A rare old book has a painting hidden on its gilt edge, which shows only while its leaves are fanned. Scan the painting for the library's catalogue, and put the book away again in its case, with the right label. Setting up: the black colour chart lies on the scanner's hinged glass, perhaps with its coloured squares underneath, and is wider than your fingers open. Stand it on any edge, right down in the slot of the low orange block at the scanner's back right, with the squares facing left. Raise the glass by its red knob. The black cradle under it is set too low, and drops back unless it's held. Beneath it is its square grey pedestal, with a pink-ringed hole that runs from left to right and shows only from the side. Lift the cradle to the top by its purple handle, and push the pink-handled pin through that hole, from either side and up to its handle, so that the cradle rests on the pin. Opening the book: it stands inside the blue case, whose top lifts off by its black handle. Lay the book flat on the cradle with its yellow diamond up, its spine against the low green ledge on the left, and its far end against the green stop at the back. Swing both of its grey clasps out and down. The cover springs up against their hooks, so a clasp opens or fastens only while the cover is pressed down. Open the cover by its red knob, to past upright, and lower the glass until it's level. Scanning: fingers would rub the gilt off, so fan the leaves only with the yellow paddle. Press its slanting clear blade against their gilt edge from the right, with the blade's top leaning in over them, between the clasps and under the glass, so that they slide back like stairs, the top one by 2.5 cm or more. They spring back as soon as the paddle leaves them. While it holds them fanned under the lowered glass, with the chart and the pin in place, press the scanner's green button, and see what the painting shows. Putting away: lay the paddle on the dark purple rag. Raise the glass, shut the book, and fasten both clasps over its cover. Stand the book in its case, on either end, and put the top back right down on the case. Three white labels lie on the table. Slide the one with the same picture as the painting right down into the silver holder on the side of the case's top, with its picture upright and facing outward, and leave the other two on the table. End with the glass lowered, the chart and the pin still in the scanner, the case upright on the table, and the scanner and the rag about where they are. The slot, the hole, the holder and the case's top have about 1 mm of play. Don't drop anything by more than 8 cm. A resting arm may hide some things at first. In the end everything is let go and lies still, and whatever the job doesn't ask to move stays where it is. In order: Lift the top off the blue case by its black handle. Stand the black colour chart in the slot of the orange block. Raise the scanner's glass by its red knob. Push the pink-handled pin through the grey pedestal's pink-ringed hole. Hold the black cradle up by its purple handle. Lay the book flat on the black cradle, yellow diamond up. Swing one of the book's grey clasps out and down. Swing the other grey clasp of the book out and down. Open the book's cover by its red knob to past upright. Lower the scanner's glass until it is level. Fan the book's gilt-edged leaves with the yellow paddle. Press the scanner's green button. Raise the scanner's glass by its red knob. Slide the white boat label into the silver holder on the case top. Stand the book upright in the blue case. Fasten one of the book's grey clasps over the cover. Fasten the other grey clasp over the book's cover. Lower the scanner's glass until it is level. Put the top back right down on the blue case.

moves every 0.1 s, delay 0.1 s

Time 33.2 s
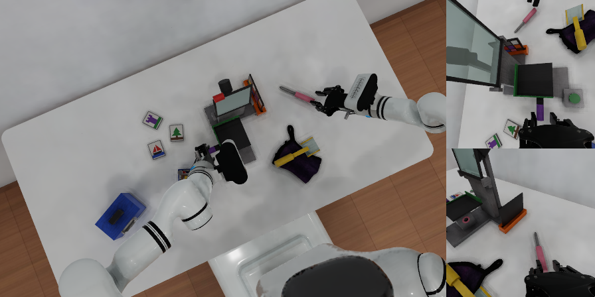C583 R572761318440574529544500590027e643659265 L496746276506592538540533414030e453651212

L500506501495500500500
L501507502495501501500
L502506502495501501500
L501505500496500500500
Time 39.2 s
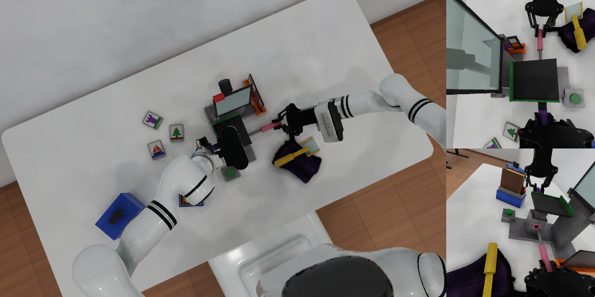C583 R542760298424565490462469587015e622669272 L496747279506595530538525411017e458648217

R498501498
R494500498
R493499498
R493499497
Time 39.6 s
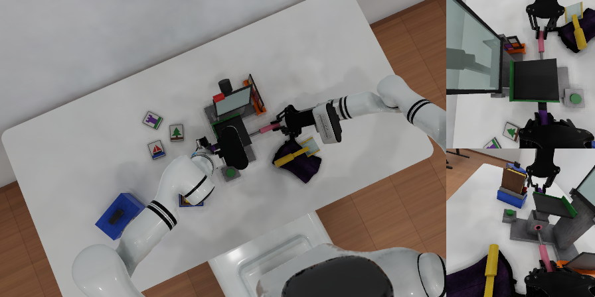C583 R541760297425565489461470587015e622669272 L496747279506595530538525411017e458648217

R493500497
R494499498
R493499498
R493499497
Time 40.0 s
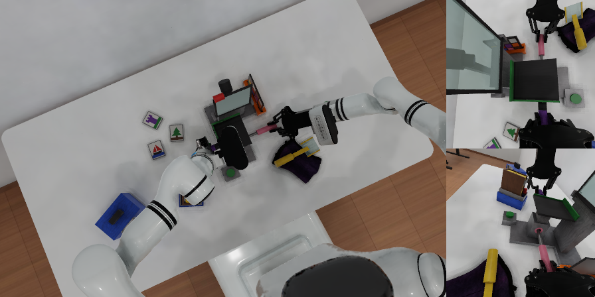C583 R538760296425565489462470587015e621669272 L496747279506595530538525411017e458648217

R493499497
R494500497
R493500496
R493500497
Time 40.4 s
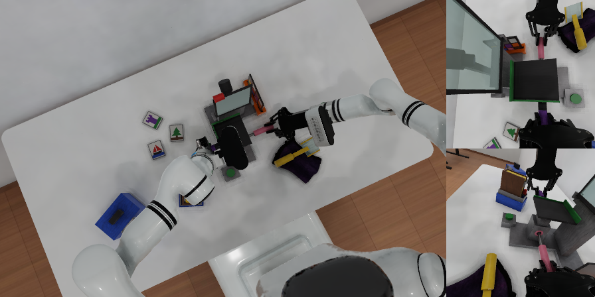C583 R536760295425565490462469587016e621669272 L496747279506595530538525411017e458648217

R493500497
R493500496
R494499497
R494500497
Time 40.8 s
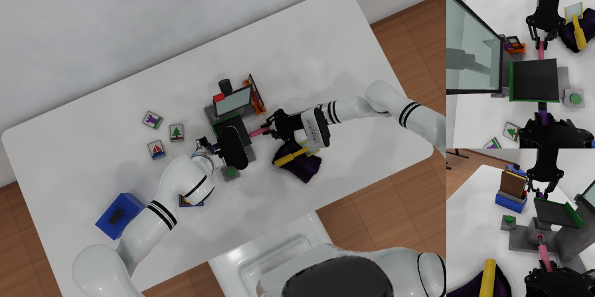C583 R533760294425565490462469587016e620669273 L496747279506595530538525411017e458648217

R493500496
R493500496
R494500497
R493500496
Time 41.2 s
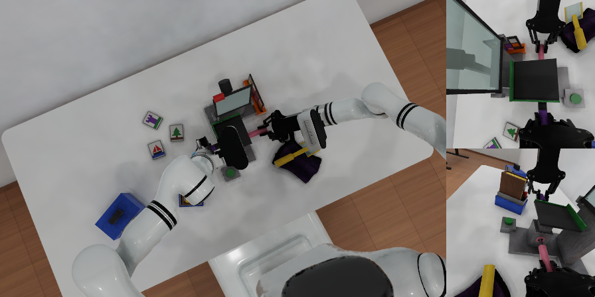C583 R531760293425565490462469587016e620669273 L496747279506595530538525411017e458648217

R494499496
R494499497
R493500497
R493500497
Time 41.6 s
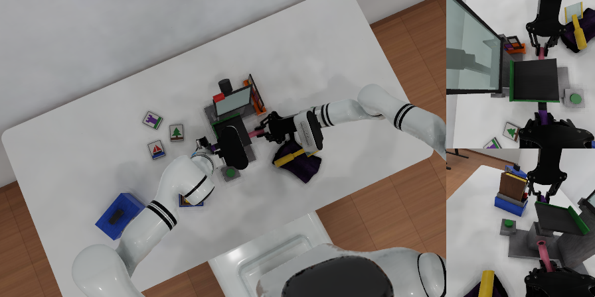C583 R529760292425565490462469587016e619669273 L496747279506595530538525411017e458648217

R493500496
R494500497
R496499498
R497499498
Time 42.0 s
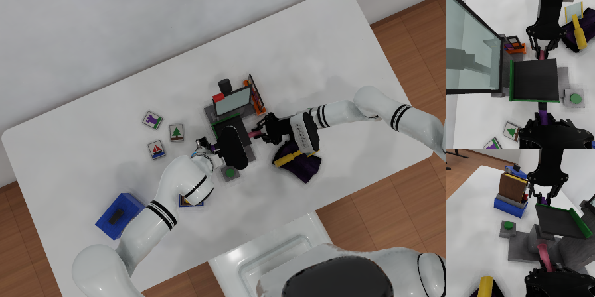C583 R527760292425565490462470587016e618669273 L496747279506595530538525411017e458648217

R498500498
R500500500
hold
hold
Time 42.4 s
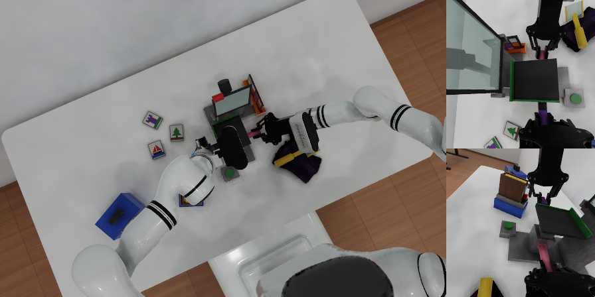C583 R527760292425565489462470587016e618669273 L496747279506595530538525411017e458648217

hold
L501501500
L500502500
R500500500500500500514 L500502500
R500500500500500500514 L500503499
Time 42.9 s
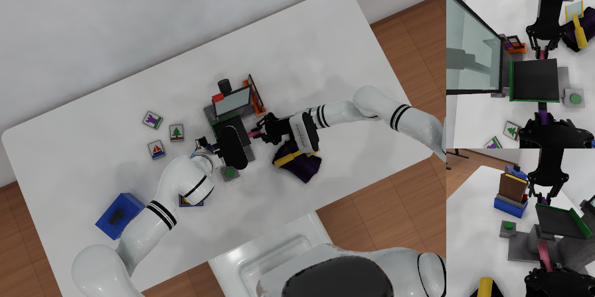C583 R527760292425565489461469587016e618669273 L496747279506595530538525411017e458648217

R500500500500500500511 L500503499500500500514
L500502500500500500512
L500503499500500500508
L498505495
